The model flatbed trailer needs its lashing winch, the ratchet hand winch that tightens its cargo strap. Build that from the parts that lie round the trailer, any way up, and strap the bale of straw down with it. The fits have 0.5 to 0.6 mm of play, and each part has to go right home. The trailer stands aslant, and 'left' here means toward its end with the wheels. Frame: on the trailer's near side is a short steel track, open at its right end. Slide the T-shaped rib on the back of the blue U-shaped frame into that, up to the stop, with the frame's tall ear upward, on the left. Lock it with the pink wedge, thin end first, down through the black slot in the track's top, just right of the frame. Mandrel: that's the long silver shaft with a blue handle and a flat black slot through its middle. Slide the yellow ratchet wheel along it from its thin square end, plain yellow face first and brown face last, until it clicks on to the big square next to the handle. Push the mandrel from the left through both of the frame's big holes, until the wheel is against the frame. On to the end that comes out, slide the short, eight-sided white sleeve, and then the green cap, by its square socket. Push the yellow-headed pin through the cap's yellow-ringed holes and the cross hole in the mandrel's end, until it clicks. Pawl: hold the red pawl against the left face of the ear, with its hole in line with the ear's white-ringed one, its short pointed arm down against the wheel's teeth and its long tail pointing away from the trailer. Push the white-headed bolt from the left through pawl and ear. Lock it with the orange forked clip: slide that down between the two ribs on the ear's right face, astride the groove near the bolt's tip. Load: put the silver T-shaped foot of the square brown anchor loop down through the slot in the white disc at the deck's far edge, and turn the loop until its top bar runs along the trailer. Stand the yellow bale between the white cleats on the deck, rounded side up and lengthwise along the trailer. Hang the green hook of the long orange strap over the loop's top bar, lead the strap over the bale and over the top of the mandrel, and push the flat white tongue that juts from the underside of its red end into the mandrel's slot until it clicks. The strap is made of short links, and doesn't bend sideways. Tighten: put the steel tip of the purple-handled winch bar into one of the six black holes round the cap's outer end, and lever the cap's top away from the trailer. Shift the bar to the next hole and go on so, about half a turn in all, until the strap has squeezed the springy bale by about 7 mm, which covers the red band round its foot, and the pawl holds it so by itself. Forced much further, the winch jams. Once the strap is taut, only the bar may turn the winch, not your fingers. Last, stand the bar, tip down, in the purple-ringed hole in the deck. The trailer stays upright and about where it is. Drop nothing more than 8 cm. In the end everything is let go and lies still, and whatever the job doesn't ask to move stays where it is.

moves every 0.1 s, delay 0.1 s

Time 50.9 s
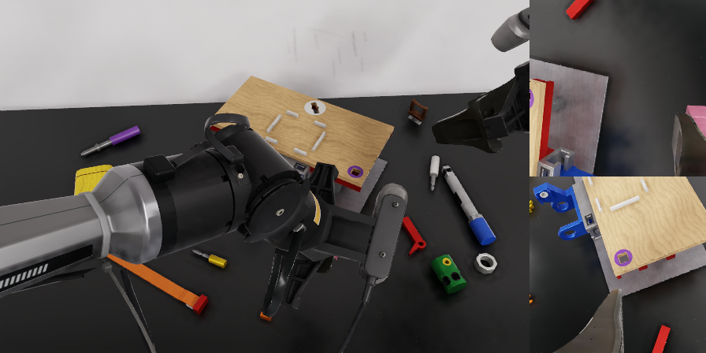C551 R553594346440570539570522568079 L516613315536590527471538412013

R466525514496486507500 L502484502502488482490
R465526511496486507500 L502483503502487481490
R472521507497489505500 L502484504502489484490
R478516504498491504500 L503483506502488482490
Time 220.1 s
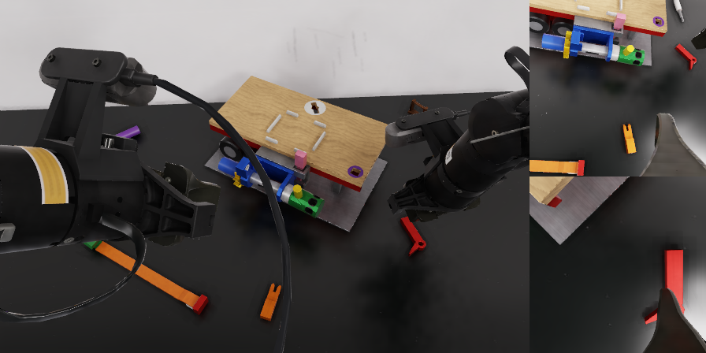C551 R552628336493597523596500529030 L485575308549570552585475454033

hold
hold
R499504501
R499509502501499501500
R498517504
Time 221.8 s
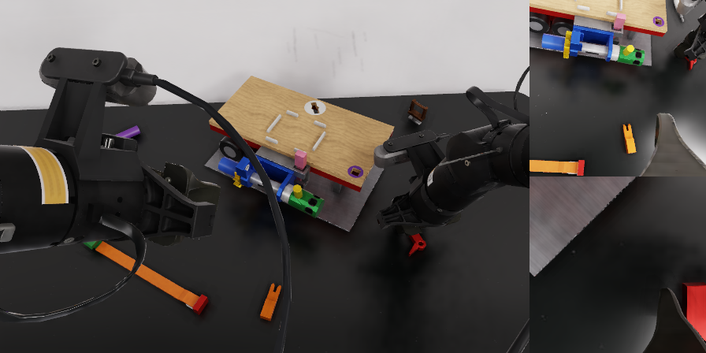C551 R552641340493597525596500529030 L485575308549570552585475454033

R499501498
R499501498
R499501498
R499501498
R500501498
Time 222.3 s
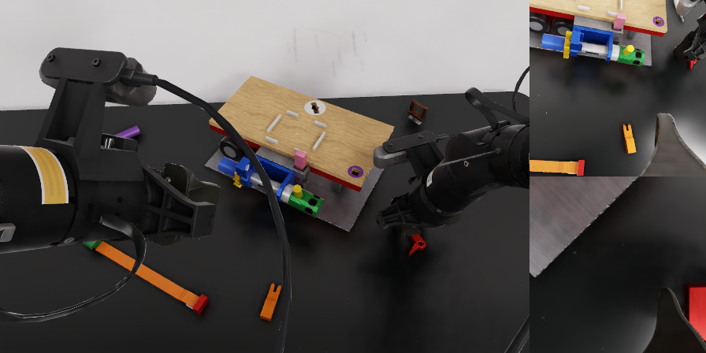C551 R551641340492597525596500529030 L485575308549570552585475454033

hold
R500501499500499500469
R500500500500499500469
R500500500500499500483
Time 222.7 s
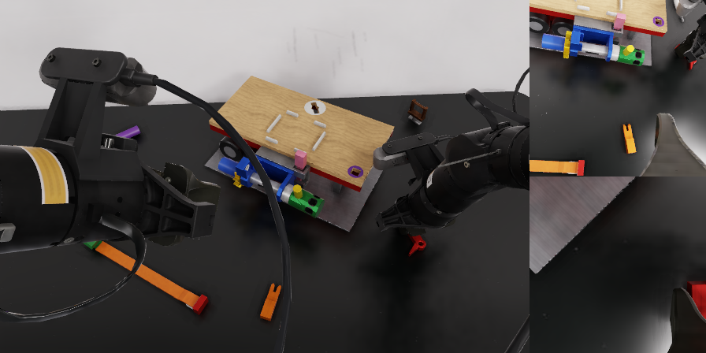C551 R551642339492597524595500530011 L485575308549570552585475454033

R500500500500500500489
R500500500500500500489
R500500500500500500489
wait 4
R501496500
R501493501
R508484499500502500490
R514476498499503500490
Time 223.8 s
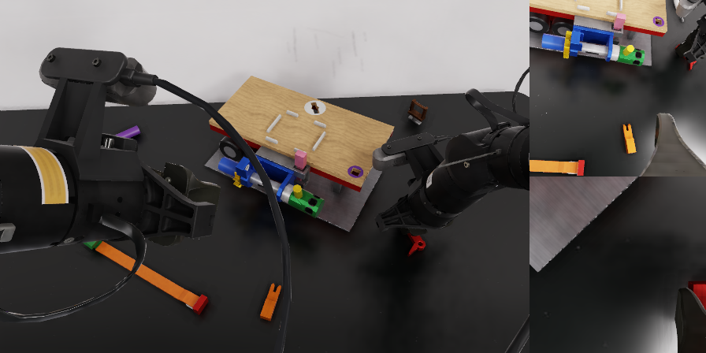C551 R551641339492597524595500530011 L485575308549570552585475454033

R527473496499507500490
R536476494499509500490
R535481495500508500490
R538491492499508499490
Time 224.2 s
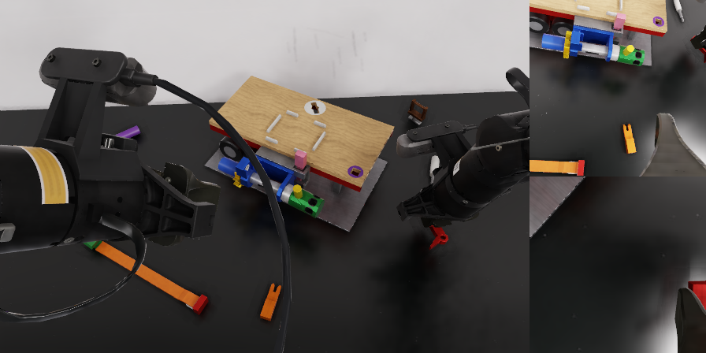C551 R561634338494597524597501522011 L485575308549570552585475454033

R539498491498509499490
R539501490498509500490
R527499493499507500490
R521502495500505500490
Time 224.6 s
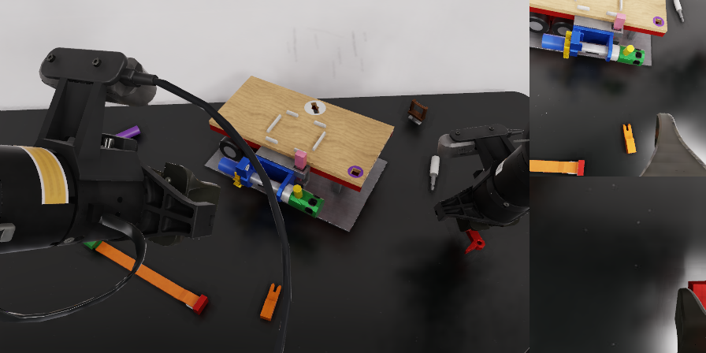C551 R572635334497598521599501513011 L485575308549570552585475454033

R517504498501504500490
R518506498501504500490
R516505499501504500490
R512504500501503500490
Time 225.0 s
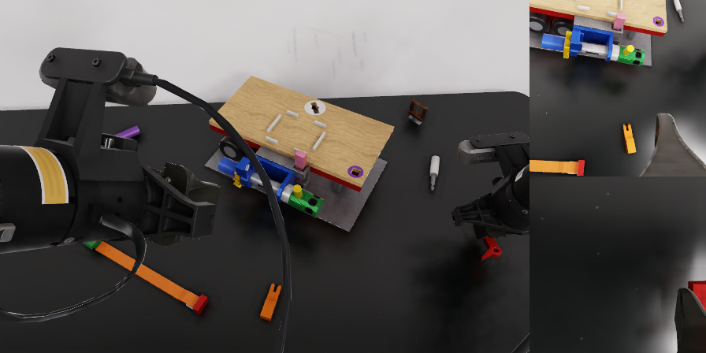C551 R577637333498598521600501509011 L485575308549570552585475454033

R508506501
R506507501
R505508501
R505508500
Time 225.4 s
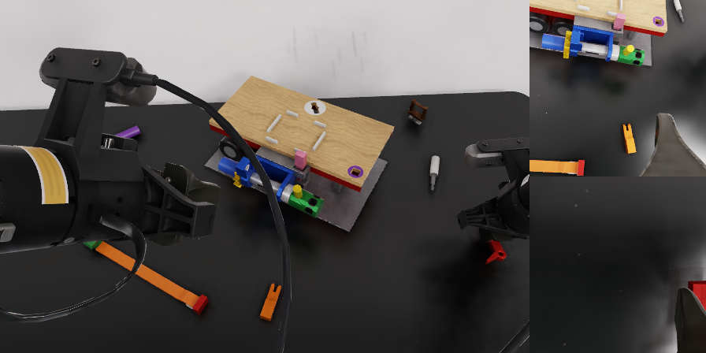C551 R578639333498598521600501508011 L485575308549570552585475454033

R504507501
R503506501
R502504501
R502502501
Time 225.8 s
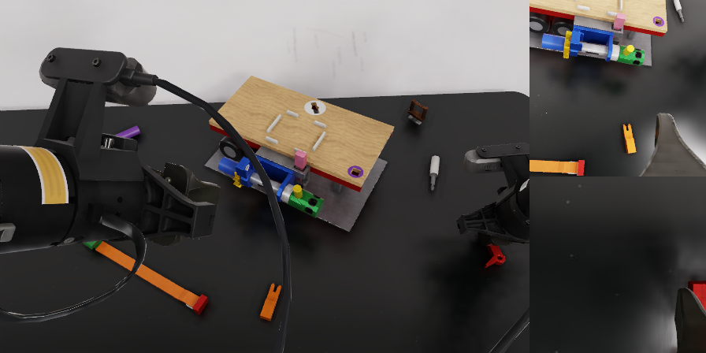C551 R579641333498598522600501508011 L485575308549570552585475454033

R502501501
R502501500
R502501500
R502501500
R502501500
R502501500
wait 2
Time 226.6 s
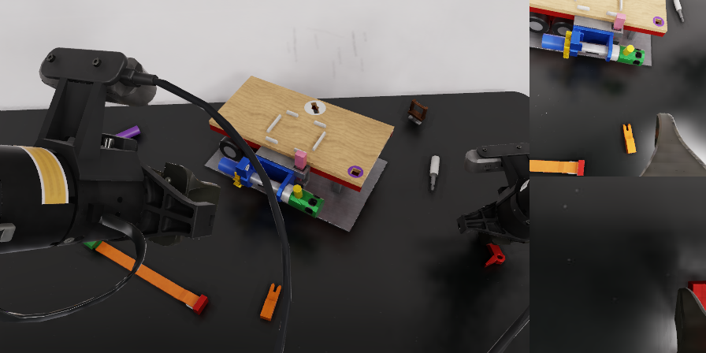C551 R579641333498597522600501507011 L485575308549570552585475454033

hold
hold
R500501499500501500515
R500501499500501500515
R500500499500500500512
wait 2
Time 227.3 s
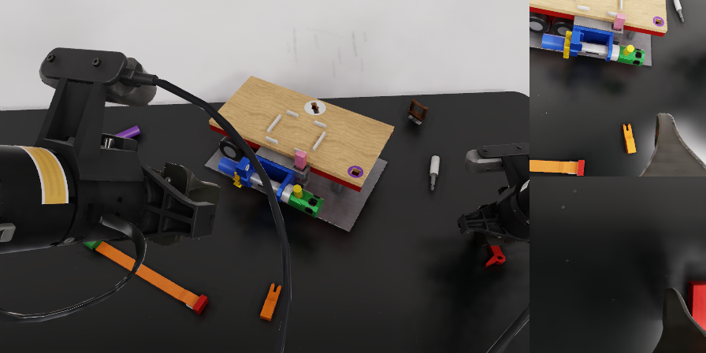C551 R579642333498597522600501507025 L485575308549570552585475454033

hold
R501496499
R501493498
R500484499500502500500
R498475501501502499500
R495467511505506498500
R493463523509508496500
R488465536513512496500
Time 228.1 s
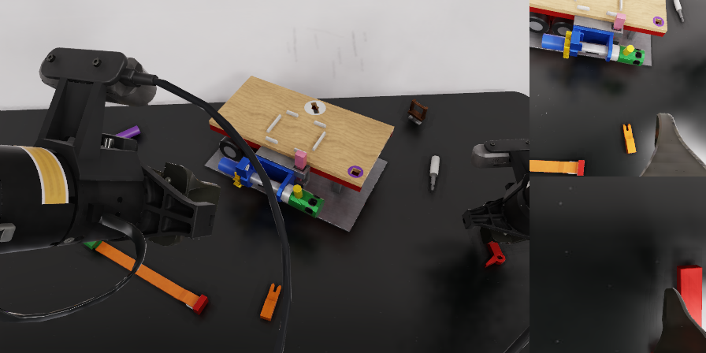C551 R579636334501597523600499500025 L485575308549570552585475454033

R485468542514514497500
R488475533512511498500
R485482533511511499506
R483487533510510499506
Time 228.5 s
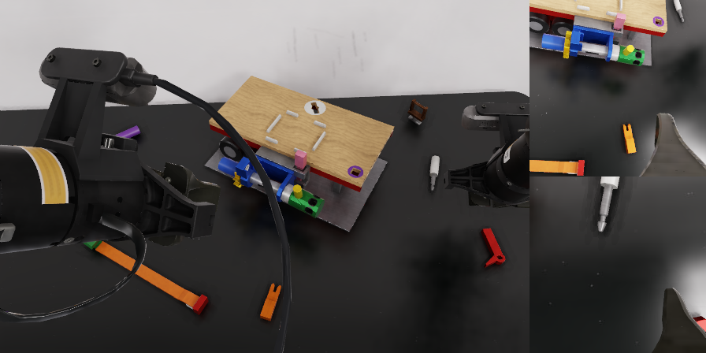C551 R576630344508594533599496486027 L485575308549570552585475454033

R483488534511510500500
R482489530510508500500
R483491526509506501500
R485492524508505501500
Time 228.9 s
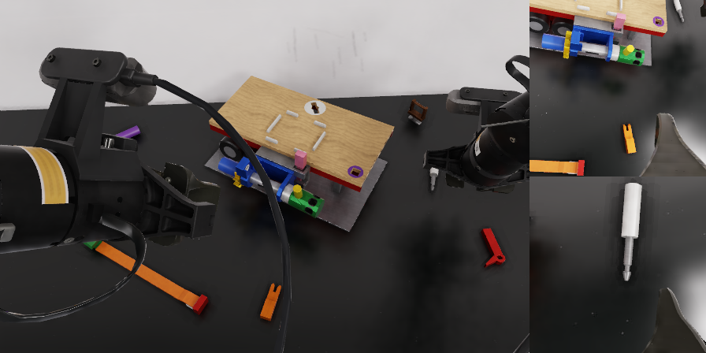C551 R571629351513591539597497475030 L485575308549570552585475454033

R486492521507503501500
R488491518507502501500
R489490516506501501500
R489491515506501501500
